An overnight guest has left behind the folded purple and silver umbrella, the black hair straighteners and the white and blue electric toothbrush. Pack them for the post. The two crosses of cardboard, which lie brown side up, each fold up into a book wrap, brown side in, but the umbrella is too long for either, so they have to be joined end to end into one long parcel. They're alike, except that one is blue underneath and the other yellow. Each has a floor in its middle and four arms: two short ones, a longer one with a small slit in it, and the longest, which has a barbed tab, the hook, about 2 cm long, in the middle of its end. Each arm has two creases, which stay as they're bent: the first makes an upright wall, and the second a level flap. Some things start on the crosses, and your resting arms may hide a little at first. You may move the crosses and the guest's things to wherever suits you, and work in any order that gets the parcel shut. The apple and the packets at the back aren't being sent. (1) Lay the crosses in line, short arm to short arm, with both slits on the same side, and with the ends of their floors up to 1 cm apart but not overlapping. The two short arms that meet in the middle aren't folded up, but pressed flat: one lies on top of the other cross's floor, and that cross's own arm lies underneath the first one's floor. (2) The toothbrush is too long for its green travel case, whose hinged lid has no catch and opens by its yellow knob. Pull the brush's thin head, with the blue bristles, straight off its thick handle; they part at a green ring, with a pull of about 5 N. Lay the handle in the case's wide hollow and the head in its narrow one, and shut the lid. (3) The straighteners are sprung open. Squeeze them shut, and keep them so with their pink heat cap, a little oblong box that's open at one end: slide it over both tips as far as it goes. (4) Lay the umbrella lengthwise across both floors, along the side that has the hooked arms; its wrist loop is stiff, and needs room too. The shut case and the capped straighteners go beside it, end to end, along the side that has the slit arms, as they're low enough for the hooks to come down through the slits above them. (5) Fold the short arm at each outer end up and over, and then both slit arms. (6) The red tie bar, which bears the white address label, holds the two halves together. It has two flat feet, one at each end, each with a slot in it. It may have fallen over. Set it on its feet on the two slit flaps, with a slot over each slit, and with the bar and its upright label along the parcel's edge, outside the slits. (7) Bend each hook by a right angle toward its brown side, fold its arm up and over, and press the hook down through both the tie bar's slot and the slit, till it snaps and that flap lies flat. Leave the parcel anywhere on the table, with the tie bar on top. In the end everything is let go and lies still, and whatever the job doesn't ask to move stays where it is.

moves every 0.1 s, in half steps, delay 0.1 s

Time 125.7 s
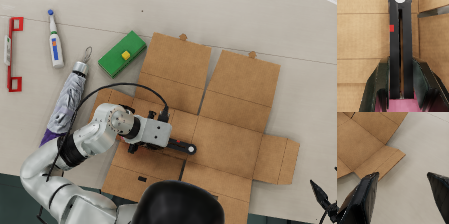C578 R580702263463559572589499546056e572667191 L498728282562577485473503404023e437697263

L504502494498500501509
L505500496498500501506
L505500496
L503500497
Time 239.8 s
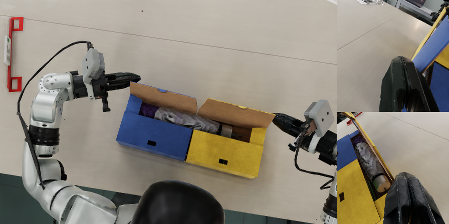C578 R554701294424540552564531570000e575689228 L485700313597513520524466409000e436698261

R532450500 L472454511
R523466501 L479470507
R513480500e507482496 L487484504
R506490500e506490494 L492496503
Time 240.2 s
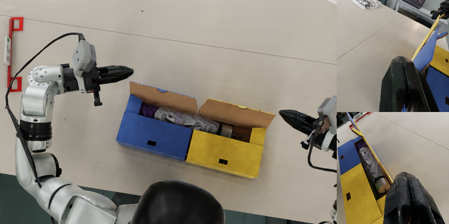C578 R558695294424539552564531570000e577685230 L482694314597513520523466409000e434694263

R504492501 L492496503
R505492503 L492496503
R507492502 L492496503
R504492501 L494498500
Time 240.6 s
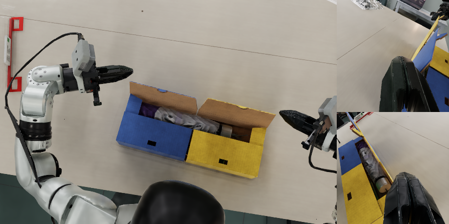C578 R558695294424539552564532570000e577684229 L481694315597512521524466409000e434694263

R502492499 L496500499
R502496499
hold
hold
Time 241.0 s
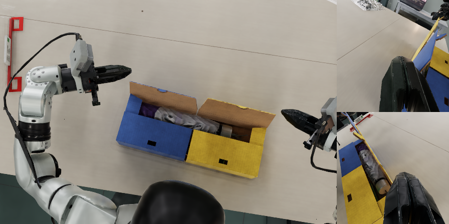C578 R558694294424538553564531570000e577684229 L481693315597512521524466409000e434694263

hold
R496472499502496499500 L503470497503504501500
R491442499504494499500 L506440494506508504500
R484436497508488497500 L513436487511514507500
R477452495508484499500 L519454481513520506500
R469474496514476498500 L523480475516528510500
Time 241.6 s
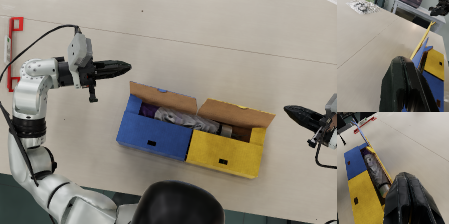C578 R557685294422537551562528574000e578680231 L482685314598514517520471406000e433690265

R461490496517470494500 L527496474519532513500
R457500497520466491500e498496513 L527506474522534516500
R457504497520466491500e497494516 L527510474522534516500
R459502497519466494500 L525510475520532516500e501474515
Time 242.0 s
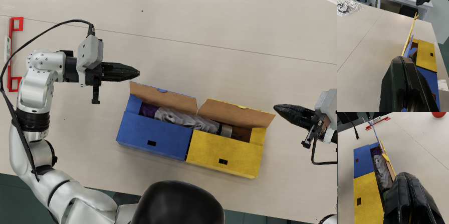C578 R551683293416535541549517586000e578680233 L487682309598519499503483401000e434686269

R463502497518470496500 L521510480518528515500e500472513
R470504499513476496500 L518506484514524510500
R483506499509486495500 L513504489508514504500
R485504501507490496500e501488504 L510504492508510504500
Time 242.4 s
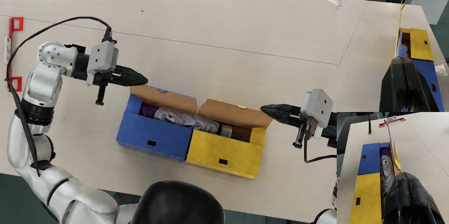C578 R545683293411533530534507594000e577679236 L490683305595527486488493401000e434683271

R485502501507488496500e503484503 L508504493508510506500
R481500500508486497500 L512502492511514507500e501480508
R479502501508486499500 L512504492511514507500e500476506
R481502500508486499500 L511502490508514506500
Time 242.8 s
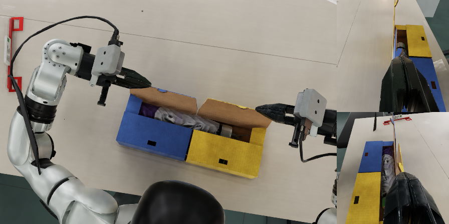C578 R542683293410535526528502596000e577678237 L492683303593532481480498402000e435681272

R487500500506490498500 L509502495505508503500
R494500502 L504500501
hold
hold
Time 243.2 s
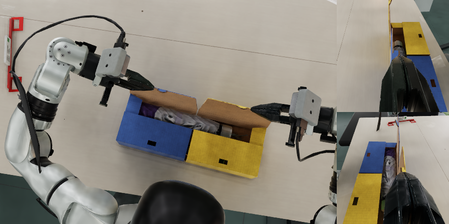C578 R540683292409534522523499597000e576678238 L493684302591534477476500403000e435679273

hold
hold
hold
hold
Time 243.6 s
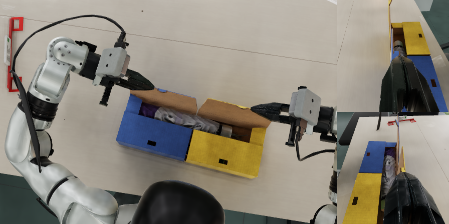C578 R540683293409535522523499597000e576678238 L493683302591534477476500403000e435679273

hold
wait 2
R482500502 L517500494
R466500505 L534502489
R465502503 L534504487
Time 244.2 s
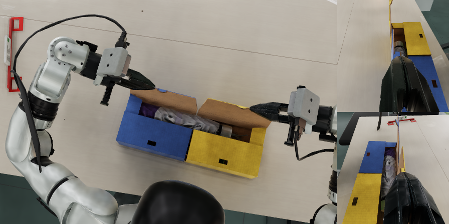C578 R539683293409535522523499597000e576678238 L494684302591534478476501403000e435679273

R477504501 L522506491
R488508496 L508510491
R493514492 L503516491
R494520489e506500481 L499518490e488496489
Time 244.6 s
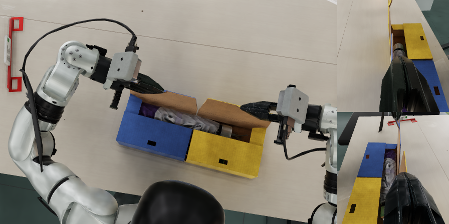C578 R535684293409536522523499597000e576679239 L498685301591535477476500403000e436680273

R497518491e507498483 L500516494e490494489
R498522494 L501520496
R496524499 L504524499
R498514501 L503514501
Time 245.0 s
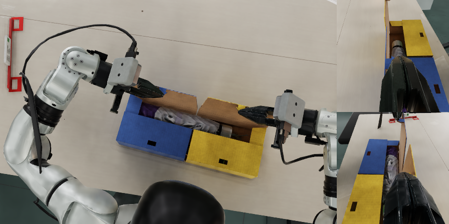C578 R535688292409535521522499597000e577679237 L497688300591534477476501403000e434680272

R501510502 L501510502
R504498501 L499498503
R504490501 L497490503
R514490498 L489488504
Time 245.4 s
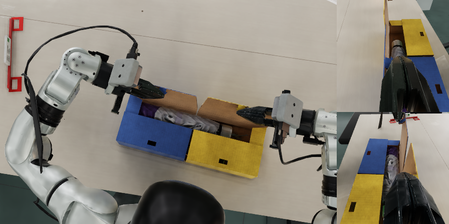C578 R535689292409535521522498598000e576680237 L498689300591534477475501403000e434681272

R522490495 L478490505
R528492495 L475492506
R526492496 L475494506
R524496496e507484489 L477496506e492482494
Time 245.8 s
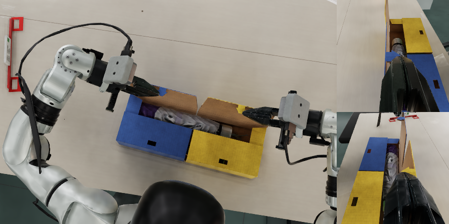C578 R538688291409536521522499597000e577679236 L495689301591535477476500403000e434680271

R522496495e507482489 L478496505e492480494
R519498494 L482498504
R515498495 L486498502
R518496496 L482496504
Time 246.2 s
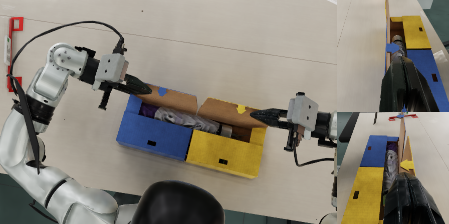C578 R541688291409536522523499597000e578677235 L491688302591535478476501403000e433677270

R514496498 L486496502
R508496499 L492496503
R504496499 L498496501
R502496499
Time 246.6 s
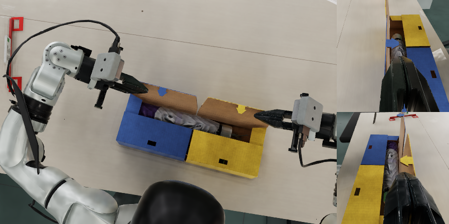C578 R543688290409536521523499597000e578677235 L490688302591535477476500403000e432677270

R502496499
R502496499
hold
hold
hold
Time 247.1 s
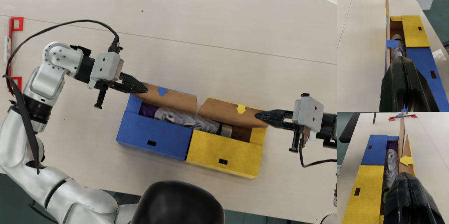C578 R543687290409535522523499597000e578676235 L489688302591534478476501403000e432677270

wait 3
L477496508496486501514
L455492517495470504510
L440484524496458506517
L443476525497458503509
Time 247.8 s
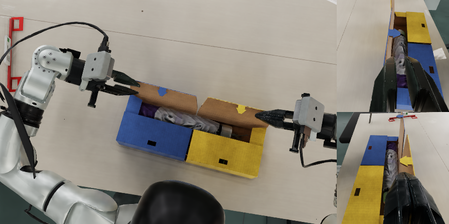C578 R543687290409535522523499597000e578676235 L484689303592537487487496401013e429674266

L446472526498458501515
L444468529502458499510
L443466531504456501506
L442460536507456502500
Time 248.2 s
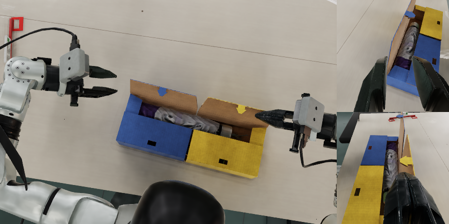C578 R543687290409535522523499597000e578676235 L473688306591541508514490401028e425667258

L440466535506456504500
L435478532500454506500
L432490529496452508500
L429494528494452508500
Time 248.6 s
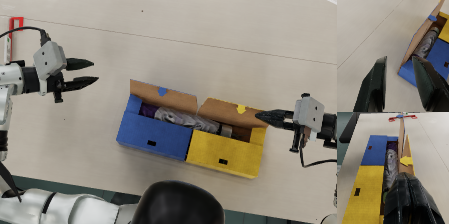C578 R543687290409535522523499597000e578676235 L463684311585542531538491408029e423669253

L427498526494452508500
L425500527494452508500
L425502527494452508500
L425502527494452508500
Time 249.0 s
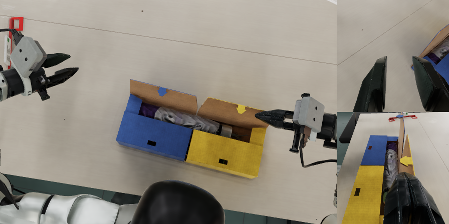C578 R543687290409535522523499597000e578676235 L452683315572547551561490422029e422670251

L422504526492450509500
L420506524492450509500
L419514523492450507500
L421518522492450507500
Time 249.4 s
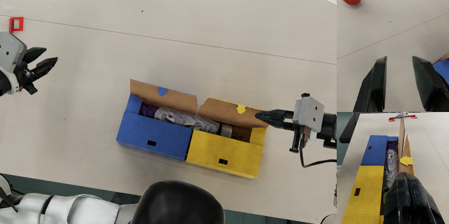C578 R543687290409535522523499597000e578676235 L440683320555551566580490441029e422670250

L421530522492450507500
L421542522490450508500
L424558519490454508500
L427568516490456508500
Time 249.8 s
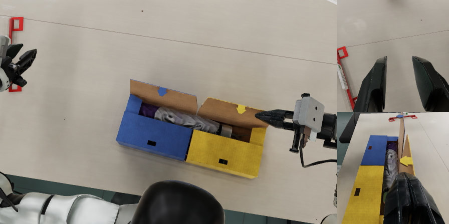C578 R543687290409535522523499597000e578676235 L428686324532555577594492466029e422671250

L446560509491466505500
L451560510491468505500
L447566511492468507500
L448566509492470507500
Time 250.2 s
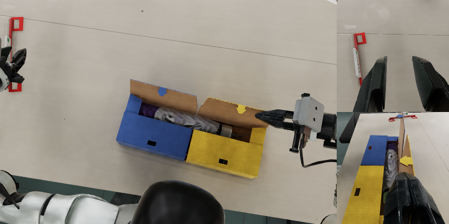C578 R543687290409535522523499597000e578676235 L420695327515558580599494486029e423675251

L446568507490470508500
L448566509490470508500
L447564507492470507500
L465548501492480507500
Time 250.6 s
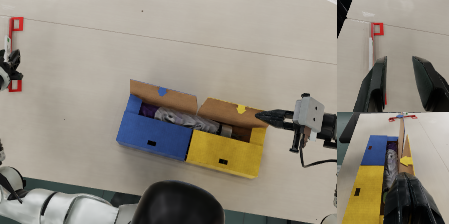C578 R543687290409535522523499597000e578676235 L412705330500561580600495504029e424678254

L468540498492484507500
L471534501494484508500
L469536502494484508500
L474532498494486506500
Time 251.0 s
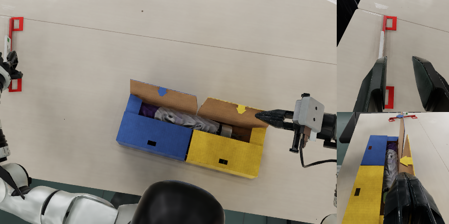C578 R543687290409535522523499597000e578676235 L408710330493562578599496513029e425681255

L476526497494490506500
L480524498496492506500
L480522498496492506500
L482522497496492506500
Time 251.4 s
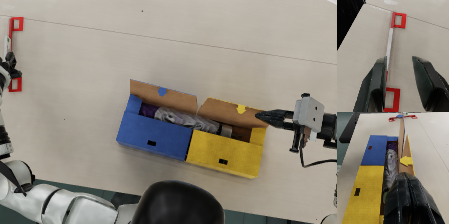C578 R543687290409535522523499597000e578676235 L405713331487563577598497519029e426682257

L482522497494492506500
L487518498496494506500
L491514497496496506500
L492510496496500506500
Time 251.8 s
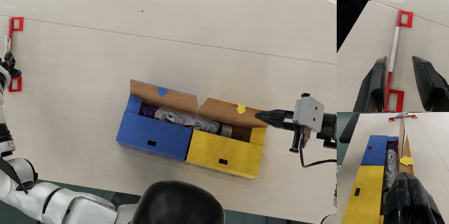C578 R543687290409535522523499597000e578676235 L403716332483563576597497524029e427683258

L494506496496500506500
L494506496496500506500
L497504497497500505500
L497504497
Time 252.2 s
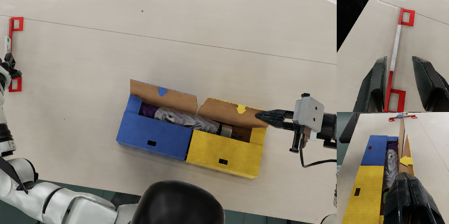C578 R543687290409535522523499597000e578676235 L403717331482564575597498524029e427683258

hold
hold
hold
hold
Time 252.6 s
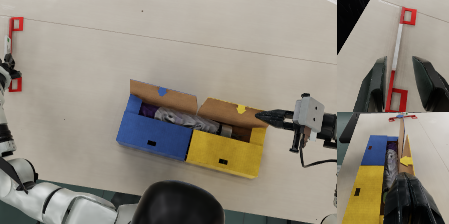C578 R543687290409535522523499597000e578676235 L403717331482564575597500524029e427684259

hold
L496516508
L494528513
L490534516
L490532509
L492524507
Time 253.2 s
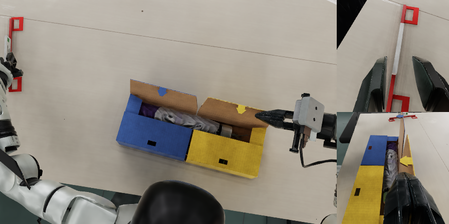C578 R543687290409535522523499597000e578676235 L402721333481564575597500524029e428684261

L494520506
L496518508
L497518505
L497518505
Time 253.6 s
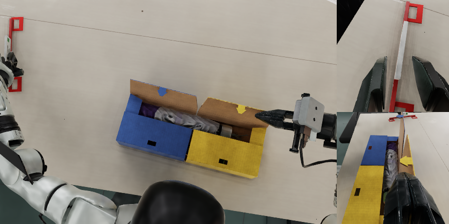C578 R543687290409535522523499597000e578676235 L401724335481564574597500525029e430685264

L498516507
L498514507
L498510501
L500506500
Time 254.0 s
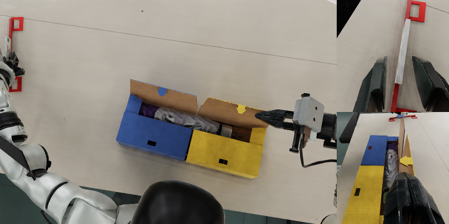C578 R543687290409535522523499597000e578676235 L401726336481564574597500525029e432685266

L503500501500500500471
L503500503500500500471
L505500503500500500484
hold
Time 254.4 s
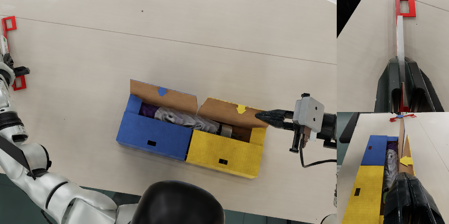C578 R543687290409535522523499597000e578676235 L401727336481564574597500525005e432685266

L502500499500500500495
L502500499500500500495
hold
hold
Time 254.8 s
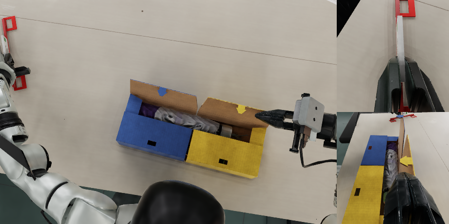C578 R543687290409535522523499597000e578676235 L401727336480564574597501525005e432686266

hold
hold
L500482500
L500464500
L501460496502504499495
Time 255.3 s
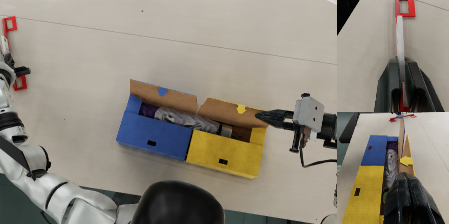C578 R543687290409535522523499597000e578676235 L401726335481565574597501525005e431685265

L503460495504508501495
L513474477504520499495
L525478462504532499495
L532478451506542500495
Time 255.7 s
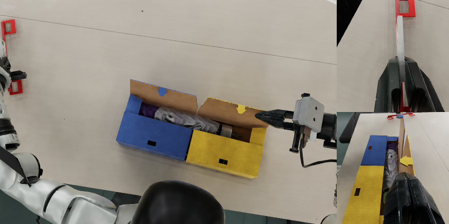C578 R543687290409535522523499597000e578676235 L401724330485567573598502519005e428684260

L541470457510546499495
L541466457512546498495
L539470453511546496495
L536476450509544497495
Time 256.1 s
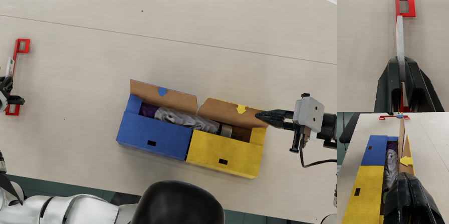C578 R543687290409535522523499597000e578676235 L406723319504568574600501493005e423682247

L531476448510546499495
L528480444509546501495
L525482441507544502495
L515484463505528503495
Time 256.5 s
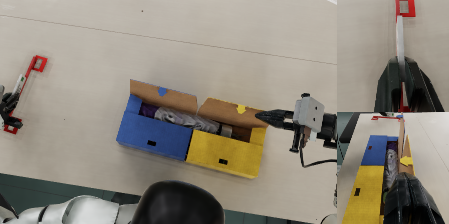C578 R543687290409535522523499597000e578676235 L412721308525565571595499468005e422680238

L514486466505526503495
L511488465505526503495
L509492457503526503495
L504492473503516503495
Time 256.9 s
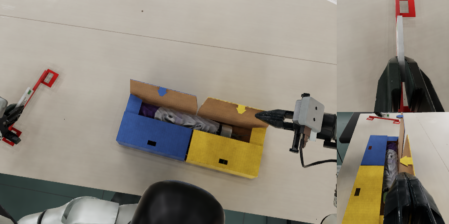C578 R543687290409535522523499597000e578676235 L415720301537565567587499452005e422679234

L501492477503512503495
L501494478503512501495
L501494477501512502495
L498494480501510502495
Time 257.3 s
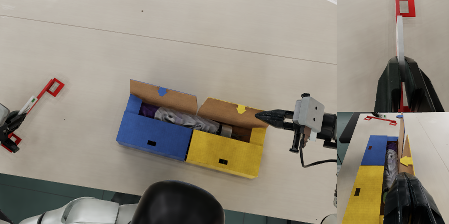C578 R543687290409535522523499597000e578676235 L417720297543564563582500443005e422679232

L495496478501508502495
L496496480503508501495
L495496478501508502495
L494496483501506504495
